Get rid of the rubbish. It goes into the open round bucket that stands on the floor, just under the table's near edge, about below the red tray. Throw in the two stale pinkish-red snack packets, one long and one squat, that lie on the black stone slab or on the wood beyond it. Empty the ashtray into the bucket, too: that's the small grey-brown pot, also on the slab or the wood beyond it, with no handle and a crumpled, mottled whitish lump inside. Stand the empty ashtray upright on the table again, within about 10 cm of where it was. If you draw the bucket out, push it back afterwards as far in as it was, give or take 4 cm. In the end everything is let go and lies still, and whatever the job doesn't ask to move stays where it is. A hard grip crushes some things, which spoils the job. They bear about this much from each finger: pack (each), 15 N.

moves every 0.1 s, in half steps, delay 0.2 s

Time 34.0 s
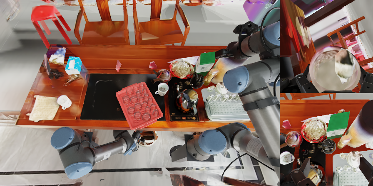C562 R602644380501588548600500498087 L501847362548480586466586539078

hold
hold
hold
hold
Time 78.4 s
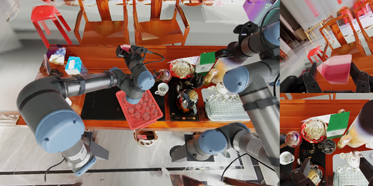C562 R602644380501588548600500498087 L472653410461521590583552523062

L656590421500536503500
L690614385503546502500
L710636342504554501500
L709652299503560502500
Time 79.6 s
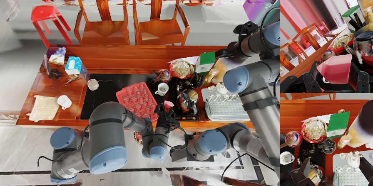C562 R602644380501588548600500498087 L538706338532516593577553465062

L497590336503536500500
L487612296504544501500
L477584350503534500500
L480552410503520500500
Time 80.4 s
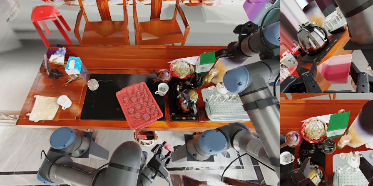C562 R602644380501588548600500498087 L537733288564513576559554440062

hold
L504506501
L516526502498502496500
L531556505496504492500
L544590511494504488500
L551618515494504485500
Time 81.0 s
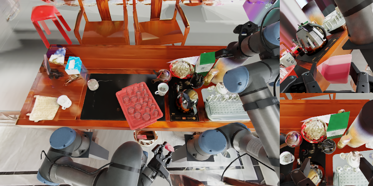C562 R602644380501588548600500498087 L538735288564513575559554440062

L550642523492506481500
L541662528491506478500
L528678533492508477500
L510690537494508475500
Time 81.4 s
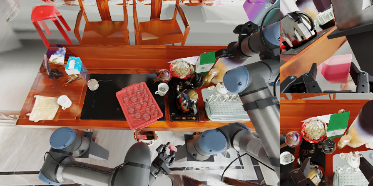C562 R602644380501588548600500498087 L548757291568509572562544435062

L485692541494508475500
L462690541495508474500
L437680538495508474500
L418668534496508475500
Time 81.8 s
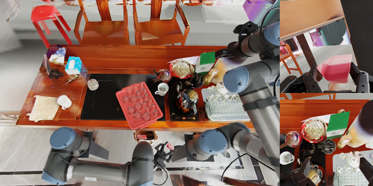C562 R602644380501588548600500498087 L549791297573501569565531431062

L404650528498508476500
L396628522500508480500
L398606516502506481500
L406584510501506486500
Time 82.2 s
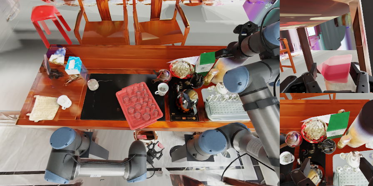C562 R602644380501588548600500498087 L535820303576490565565519427062

L425560507500504487500
L450536503499502494500
L479516502
L494504501
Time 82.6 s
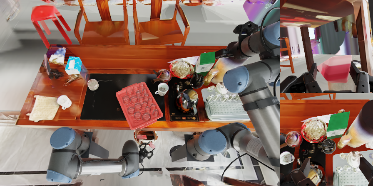C562 R602644380501588548600500498087 L519834305576483562564513425062

hold
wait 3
L498508516500498497500
L494526558498490493500
L484548612496478489500
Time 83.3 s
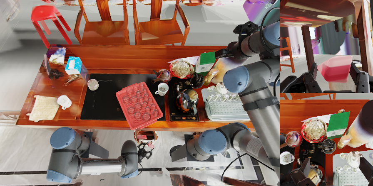C562 R602644380501588548600500498087 L517835305576483563565513425062

L468560653495470486500
L455558661496468485500
L448546641497472488500
L458528593499480492500
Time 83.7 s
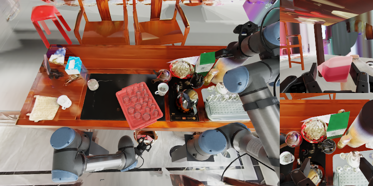C562 R602644380501588548600500498087 L514843325566479572575506434062

L478514543498490496500
L496504509
hold
hold
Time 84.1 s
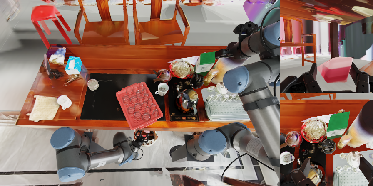C562 R602644380501588548600500498087 L508848341556477580582501443062

hold
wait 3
L500500500500500500525
L500500500502500501525
L500500500502500501525
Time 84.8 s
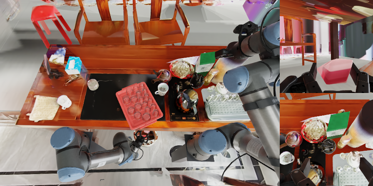C562 R602644380501588548600500498087 L508848341556477580582501443062

L500500500500500500512
L497502500
hold
hold
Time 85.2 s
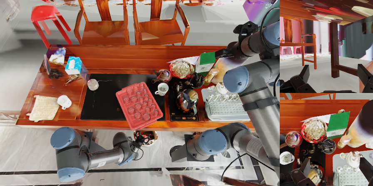C562 R602644380501588548600500498087 L508848341556477580582501443087

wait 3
L504506498499502502500
L513520490490504507500
L525540476478508513500
L530558460464510521500
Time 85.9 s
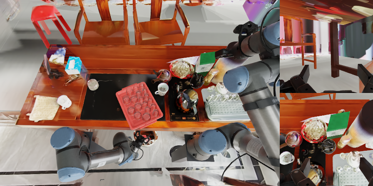C562 R602644380501588548600500498087 L508848341556478580582501442087

L529568447458510523500
L516574435453508530500
L499572424453504533500
L477562420458500536500
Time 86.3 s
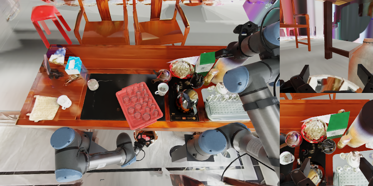C562 R602644380501588548600500498087 L513859334562503578578498438087

L460550420464498535500
L447536428471496533500
L444522441477494530500
L448510456485494524500
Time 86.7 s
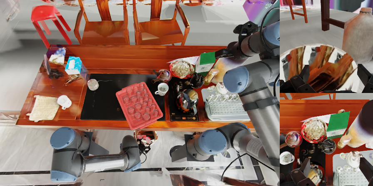C562 R602644380501588548600500498087 L509869320558536573578500438087

L465504474491496516500
L484502488496498505500
L495500496
hold
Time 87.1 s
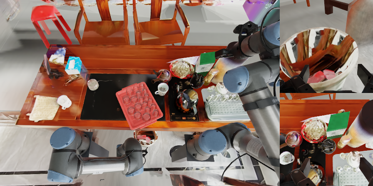C562 R602644380501588548600500498087 L501871312550550571580504440087

L496502499
hold
hold
hold
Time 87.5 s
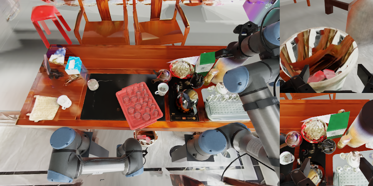C562 R602644380501588548600500498087 L501871312550550571580504440087

hold
hold
hold
hold
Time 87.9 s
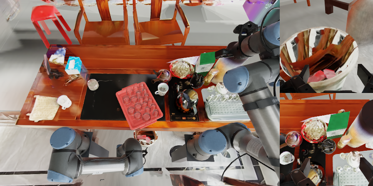C562 R602644380501588548600500498087 L501872312550550571580504440087

hold
hold
hold
hold
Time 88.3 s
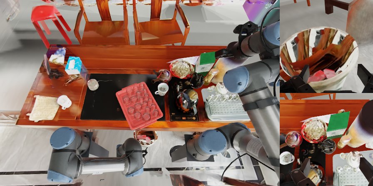C562 R602644380501588548600500498087 L501872312550550571580504440087

hold
hold
hold
hold
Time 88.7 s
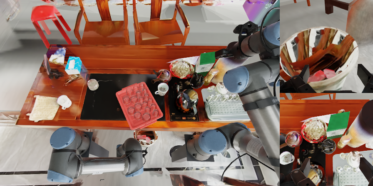C562 R602644380501588548600500498087 L501872312550550571580504440087

done
